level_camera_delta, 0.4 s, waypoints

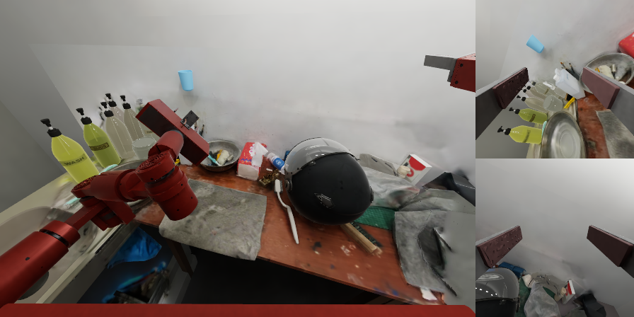R 439 20 374, 16 3 99, 92 -37 -14, 94. L -160 212 472, -14 20 97, 66 75 -6, 77. Base. Head 0 38. Camera 540, 0 61 80, 100 0 0

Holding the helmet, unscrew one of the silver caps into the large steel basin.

R439526530519451467500 L590561488508528518493 B500500501 E500500
